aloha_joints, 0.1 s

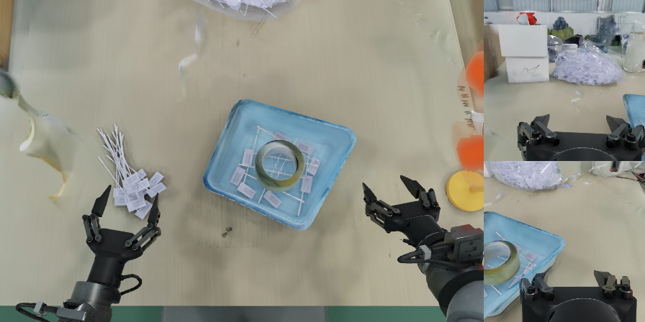R joints 39 2 -106 134 92 -9 38, 432 -259 137, 70 14 -70, 19 -98 0, 74. L joints 98 -74 -33 -129 -12 17 2, 413 204 153, 95 -16 -27, -17 -99 2, 89. Camera 296 3 853, 24 0 -97, 0 -100 -1
[1.713, -1.292, -0.581, -2.253, -0.205, 0.301, 0.035, 1.00, 0.680, 0.033, -1.847, 2.333, 1.606, -0.162, 0.663, 0.83]

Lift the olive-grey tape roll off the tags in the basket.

[1.713, -1.292, -0.581, -2.253, -0.205, 0.301, 0.035, 1.00, 0.673, 0.238, -1.822, 2.332, 1.766, -0.097, 0.797, 0.73]
